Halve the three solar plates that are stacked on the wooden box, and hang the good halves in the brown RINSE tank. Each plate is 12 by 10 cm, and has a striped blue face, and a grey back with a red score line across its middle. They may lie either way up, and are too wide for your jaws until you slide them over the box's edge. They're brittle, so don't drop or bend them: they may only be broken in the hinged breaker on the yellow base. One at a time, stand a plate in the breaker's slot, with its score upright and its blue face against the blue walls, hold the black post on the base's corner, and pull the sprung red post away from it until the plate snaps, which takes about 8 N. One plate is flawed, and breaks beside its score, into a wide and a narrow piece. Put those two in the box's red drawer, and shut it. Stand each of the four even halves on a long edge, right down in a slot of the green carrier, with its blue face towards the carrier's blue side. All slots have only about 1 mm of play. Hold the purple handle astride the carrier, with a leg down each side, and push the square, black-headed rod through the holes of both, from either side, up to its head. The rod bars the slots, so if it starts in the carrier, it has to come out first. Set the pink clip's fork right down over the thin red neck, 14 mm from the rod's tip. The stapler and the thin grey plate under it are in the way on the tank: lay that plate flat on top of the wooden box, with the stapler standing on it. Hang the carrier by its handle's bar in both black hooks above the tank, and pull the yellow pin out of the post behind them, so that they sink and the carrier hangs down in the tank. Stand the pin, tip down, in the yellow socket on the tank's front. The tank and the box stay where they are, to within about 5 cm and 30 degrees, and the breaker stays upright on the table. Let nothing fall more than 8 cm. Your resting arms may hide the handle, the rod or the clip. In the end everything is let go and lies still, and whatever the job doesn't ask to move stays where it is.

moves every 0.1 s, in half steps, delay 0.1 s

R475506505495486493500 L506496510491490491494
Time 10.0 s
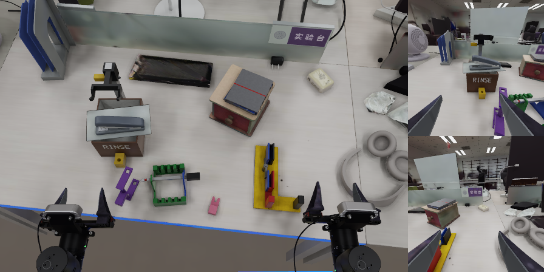C564 R575692315500498600600510500088 L426699315502508600600495499088

R450512509490472485500 L515492519483480482494
R432508511487464482492 L512478525482472474490
R432500513490462481492 L507472524485468474493
R434500512491462479491 L507476524483468473490
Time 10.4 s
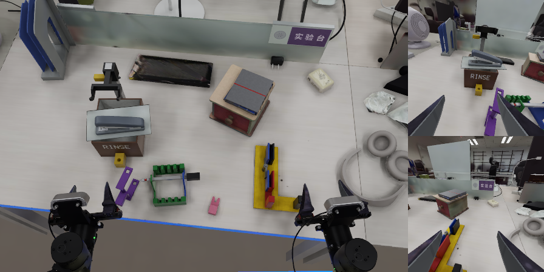C564 R568696316487507599599504513085 L429700317496520598599489507080

R432500511493462480495 L508482523481470472493
R431500510493462480494 L509488521480470471490
R432500511492462482500 L511490522479470472493
R432500511492462482493 L512492520477470471490
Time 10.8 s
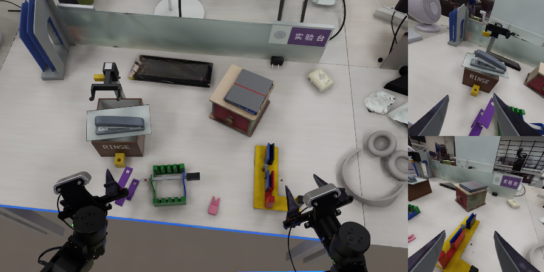C564 R554699318462521590592494539074 L432696323481537591592475529066

R432500513492460482495 L514494517477470471493
R432502511492460482493 L514498512478470474490
R432502511492462482495 L512502511477470476493
R433506509490462481494 L513504509477470476490
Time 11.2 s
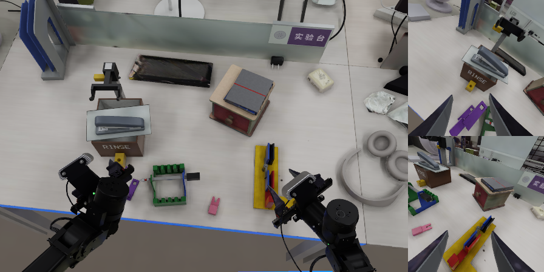C564 R542701321445534576578489561065 L436695327474554580581467549054

R433510509488462480500 L517506507476470473493
R434512508488460480494 L520510502476472473493
R435512506487460482495 L521510500476472473500
R435512506487460482493 L520514497475472475500
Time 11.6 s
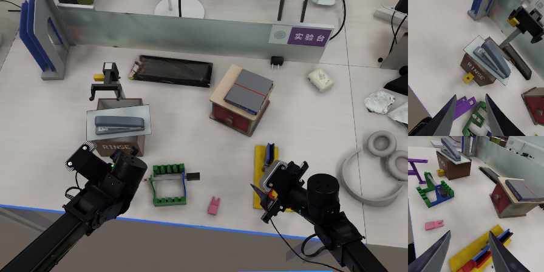C564 R530704323434547558560487579058 L441696329471569566565464567044

R435512503487460482495 L520516497475472475500
R435512503487460482493 L522518494475472475500
R436514501486460483495 L523518492475472475500
R437514502484462482494 L524522490474472477500
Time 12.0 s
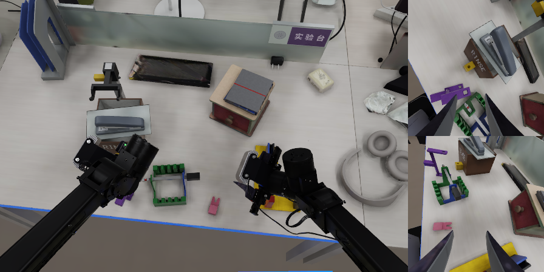C564 R517706325429560536537488592049 L446699330474583549547467581043

R438514501484460482500 L525524488474472477500
R437512498484460482494 L526524487472472476500
R438514496483460482495 L526524485472472476500
R441512495484462482493 L526526485474472477500
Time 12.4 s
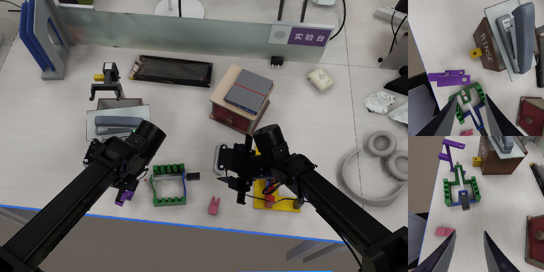C564 R507708328430570516516493598043 L452703330479592534531473591043

R451512494485464485495 L525522484477474479500
R465508493488472489500 L517514486484480484500
R483502489491484495500 L516514488483482486500
R495498488496494500500 L517516489483482486500
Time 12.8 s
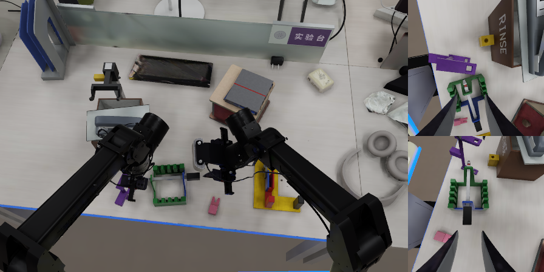C564 R497711329437578496495501600036 L457707328489598517512484598043

R499494490 L516516488483482486500
R498494492 L508506489489488492500
R497494494 L506504489490490493500
R497494494 L507506490488490493500
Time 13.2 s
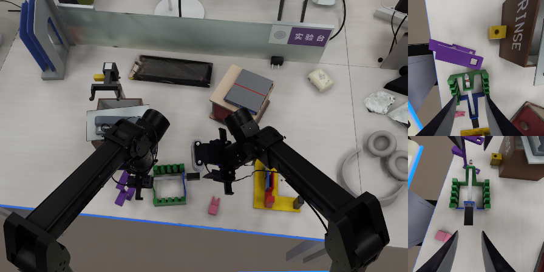C564 R497712328438578495494502600036 L460710328495599510503491599043

R497494494 L509508491486488492500
R497494494 L507508490489488492500
R497494494 L508506489489488492500
R498494495 L505504491490492493500
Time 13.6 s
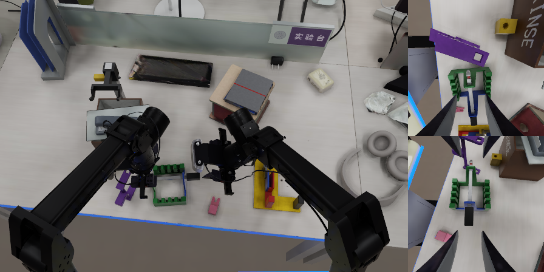C564 R497712328438578495494502600036 L463712327500600504497496600043

R500496496 L502502492493496496500
R499496497 L498498492
R501496498 L498498492
R501496498 L497498494
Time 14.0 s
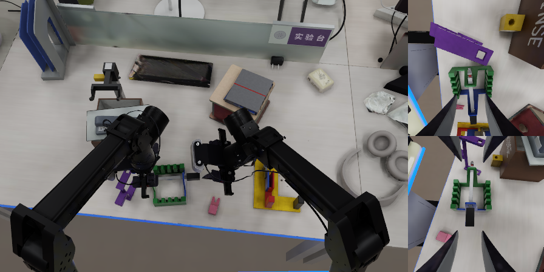C564 R496711328437577494493502600036 L464712327504600501494499600043

R501496498 L497498494
R501496498 L498496492
R499496497 L498498492
L497498494
L497496494
L498496492
L498498492
L498498492
L496498491
R489512499498500499500 L495514493
R480522498496498498500 L495528493
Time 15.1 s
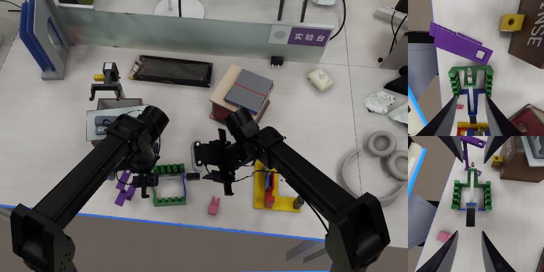C564 R496711327437577493493502600036 L464713327504600501494499600043

R482522499 L497524494497496501500
R485522503 L497520496
R485520506 L497520494
R486522504 L497520494
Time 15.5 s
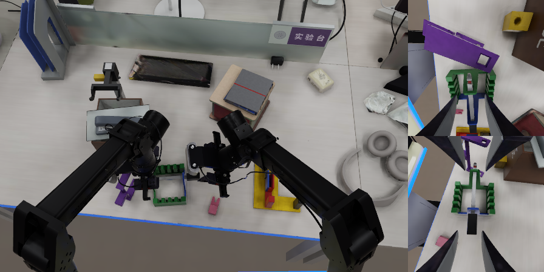C564 R493714327437577491491504600036 L464718327504600501494499600043

R494518503 L497512494
R494518503 L497510496
R493520505 L497512494
R491522504 L497516494
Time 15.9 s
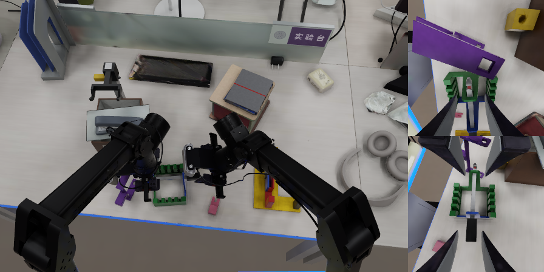C564 R491716326437577491491504600036 L464720327504600501494499600043

R493522505 L497516494
R495518504 L497512494
R500514504 L497504494
R502512505 L497500494
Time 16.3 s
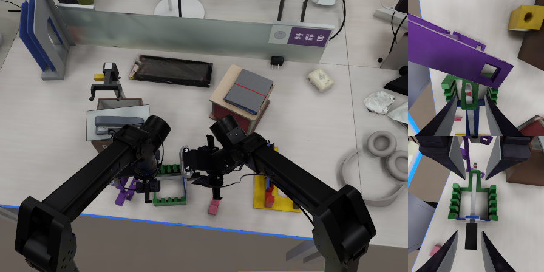C564 R489717326437577491491504599036 L464723327504600501494499600043

R502510505500504496464 L497500494497498501460
R502510505500502496464 L497500494497498501460
R502510505499502497479 L495500493497498501472
R502510501499502497484 L496500495497498501475
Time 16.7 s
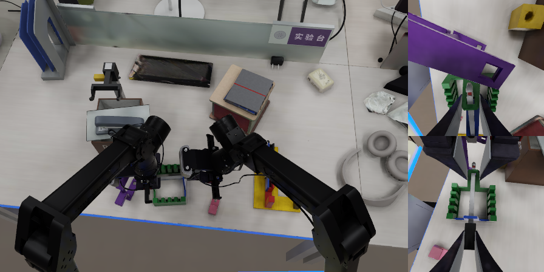C564 R489718327437577492492503600017 L464723327504600501494499600026

R502510501499502497484 L496500495497498501475
R502510501499500497484 L494500494497498501475
R502510501 L494500494
R502510501 L496500495
R502510501 L494500494
R502510501 L494500494
R504510502 L496500495
R504508502 L496500495
R504508500 L494500494
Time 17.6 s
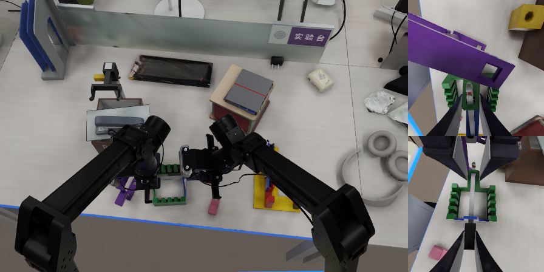C564 R489718327437577492492504600017 L464723327504600501493499600026

R504508500 L494500494
R504508500 L496500495
R504508502 L496500495
R504508500 L494500494
R504508500 L494500494
R504508502 L496500495
R504508502 L496500495
R504508502 L494500494
R504508502 L496500495
R504508502 L496500495
R507506499500502500490 L496500495
R509506500503504504490 L494500494
R536506501 L494500494
R560506503 L496500495
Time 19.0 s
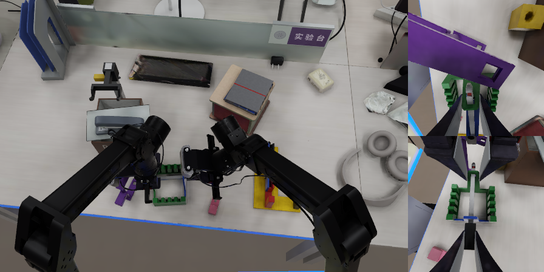C564 R489718327434575493492502600017 L464723327504600501493500600026

R578508499497502494490 L494500494
R584506500498502492490 L491500495
R584506500499502493490 L487502495499500506490
R589506500498502492490 L474502497500498513490
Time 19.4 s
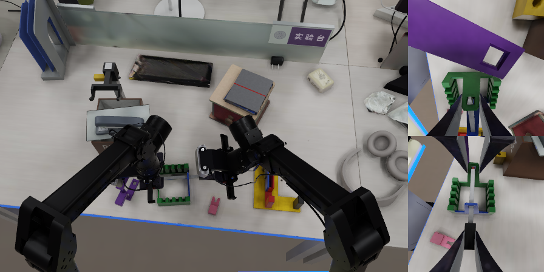C564 R500718327433574493492502600017 L467723327509600500493500600026

R553502499 L474502497500498513490
R542500498 L476502498500498512490
R545496502 L476500498499500511490
R548496499 L478500499499500511490
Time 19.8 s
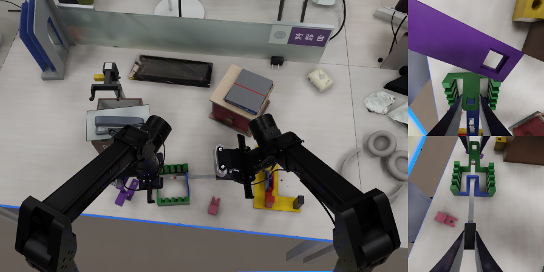C564 R510719328435576492493504600017 L466723327508600500493500600026

R530494500 L479500497499498511490
R522492498 L480500496500498509490
R521490500 L480500496500498509490
R522490498 L481500497500498509490
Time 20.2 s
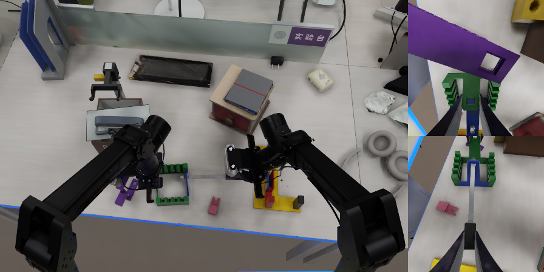C564 R517720328437577492493504600017 L466723327508600500494500600026

R516486500 L481500497500498509490
R519488499 L481500497500498509490
R515488497 L481500497500498509490
R513486500 L481500497500498509490
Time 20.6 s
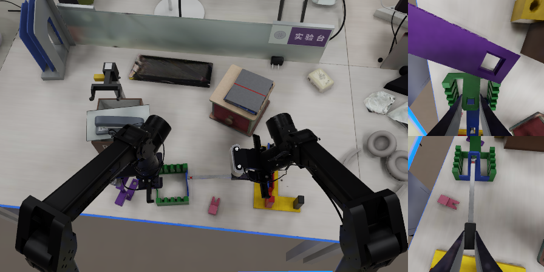C564 R520721328437577492493505600017 L466723327507600500494500600026

R509484500 L483500498500498509490
R502482501503500506490 L489500496
R497482501503500506490 L495500497
R495482502503500506490
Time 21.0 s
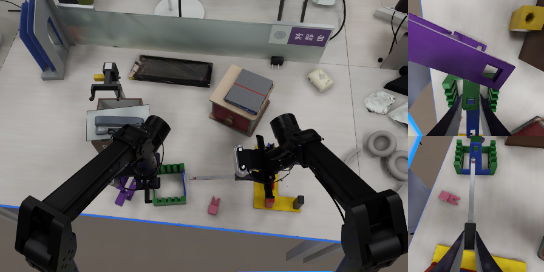C564 R522721328438578492493505600017 L464723327504600500493500600026

R495482502503500506490
R495482502502500505490
R495482502503500506490
R496484503503500506490
R495484504503500506490
R495482504503500506490
R494482503502500505490
R494482503502500505490
R494484503503500506490
R495486502502500505490
R495484502502500505490
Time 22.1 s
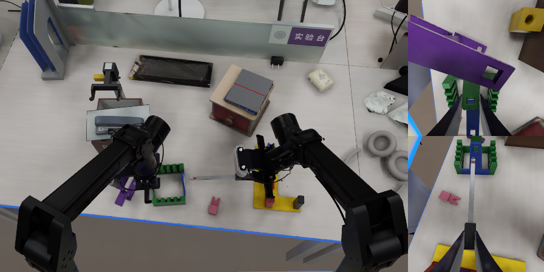C564 R522721328438578492493505600017 L463723327503600500493500600026

R498486533502510501490 L501500498500500500515
R500488564500522496490 L501500498500500500515
R500490564500522496490 L503500499499500497513
R494492545500528496490 L511498504501500494500
R487494532500534496490 L513498505501500494500
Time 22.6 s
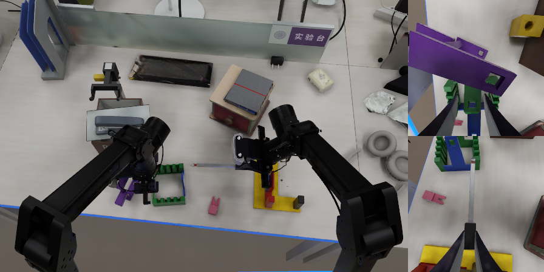C564 R523721337441581498503505600017 L462723326500600500493500600040

R480496523502540496490 L513498505501500494500
R473492512504540500490 L511498504501500494500
R470494500505540503490 L513468505504506493500
R468496492505540503490 L517438507507510495500
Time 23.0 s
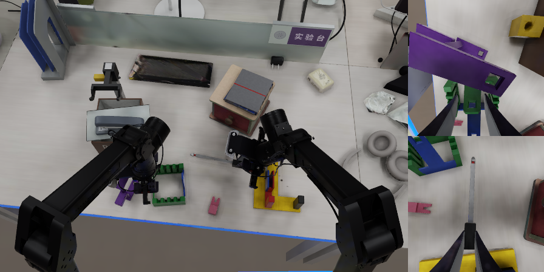C564 R520725339448585510526504596017 L462723326500600500493500600040

R475492496504528505490 L517442507507508495500
R471496486505526507490 L519466508510518499500
R467508473504530509490 L522484510514530503500
R470520479504522509490 L527482517521538503495
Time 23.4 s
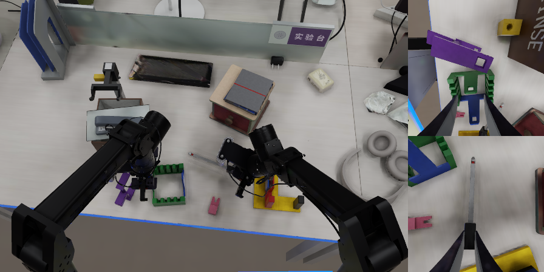C564 R516728334452585520543503590017 L462715327498600504501496600040

R480524498506514510490 L527480522524538502495
R491514513507508508490 L527482522523538503495
R492508514505504507490 L527482522525538504500
R495498509 L527480522525538504500
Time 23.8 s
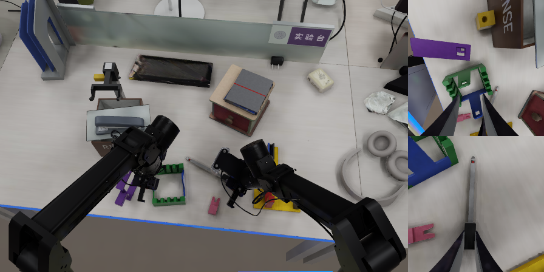C564 R513734332452584525549503587017 L465712329494598518524484596035

R496498503 L529480522526540503500
L530480528526540503500
L532478529525540504500
L536478533525540504494
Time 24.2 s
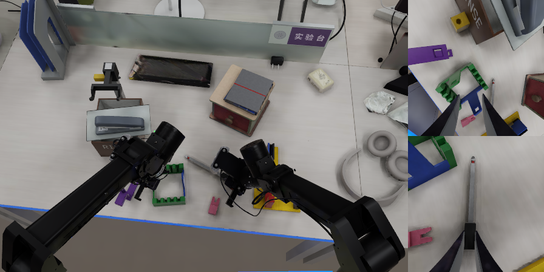C564 R512734332451583526549502587017 L468710332494594532547474584034

L537478536525540504494
L541478543526540503494
L543478546526540503500
L547478551526540503500
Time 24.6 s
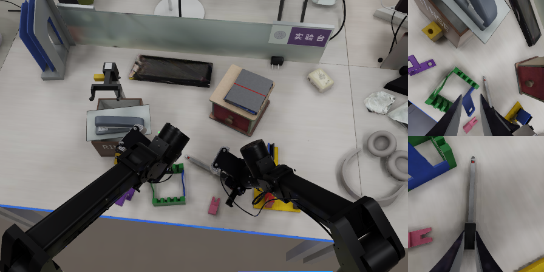C564 R512734332450583526550503587017 L471708336497590543565468569027

L549476552527540505500
L554480556527542505500
L556480560527542505500
L559478566528542504500
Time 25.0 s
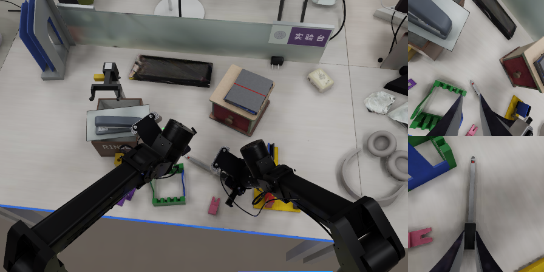C564 R512734332450583526550503587017 L478705345505583556583465544026

L563474568526542503500
L566472570527542501500
L565472574527542501500
L551476553519530499500
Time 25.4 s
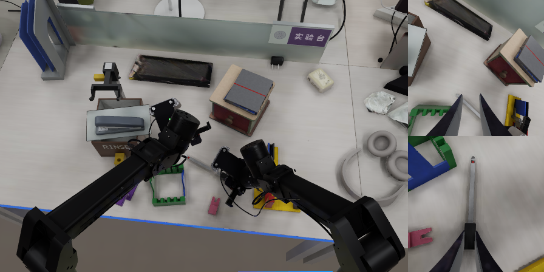C564 R512734332450583526550503587017 L487704356514575564592466519026

L551474553519530499500
L558474561522532501500
L553476554520528497500
L553476554521530500500
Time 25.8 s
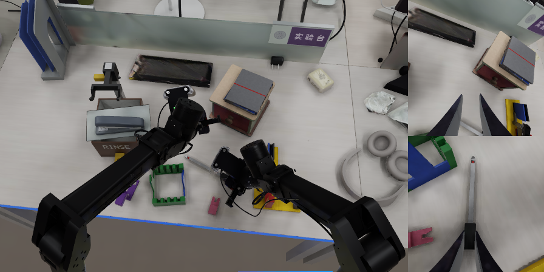C564 R512734332450583526550503587017 L494703366522570568595470501026

L559470564523534499500
L552472555522530498500
L553472554521532500500
L559468559522534501500
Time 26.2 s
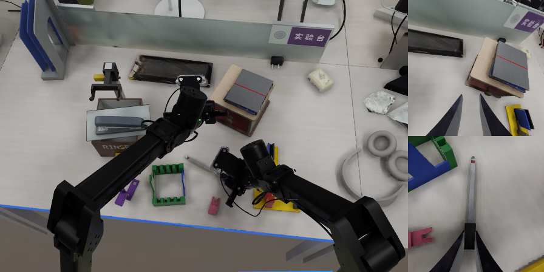C564 R512734332450583525550503587017 L499703374529566569595473486026

L552472551522530498500
L549474547519530499500
L551470548521530500500
L547472544519528499500
